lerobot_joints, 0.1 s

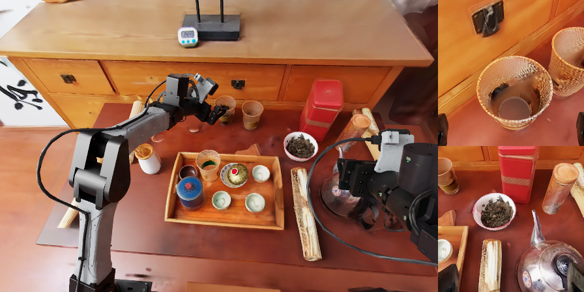R joints 11 50 57 -43 9 7, 280 -282 251, 81 0 -59, 0 -100 0, 79. L joints -15 133 105 -5 24 16, 592 74 106, 63 -59 -51, -69 -72 -1, 97. Camera 13 -1 698, 56 6 -83, 6 -100 -3
{"right_j1.pos": 11.1, "right_j2.pos": 50.3, "right_j3.pos": 57.0, "right_j4.pos": -43.2, "right_j5.pos": 9.1, "right_j6.pos": 6.7, "right_grip.pos": 80, "left_j1.pos": -15.5, "left_j2.pos": 133.0, "left_j3.pos": 104.6, "left_j4.pos": -5.3, "left_j5.pos": 23.7, "left_j6.pos": 15.6, "left_grip.pos": 99}

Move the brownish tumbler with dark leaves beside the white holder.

{"right_j1.pos": 11.1, "right_j2.pos": 50.3, "right_j3.pos": 57.0, "right_j4.pos": -43.2, "right_j5.pos": 9.1, "right_j6.pos": 6.7, "right_grip.pos": 82, "left_j1.pos": -16.7, "left_j2.pos": 140.1, "left_j3.pos": 109.8, "left_j4.pos": -6.1, "left_j5.pos": 22.5, "left_j6.pos": 15.0, "left_grip.pos": 100}
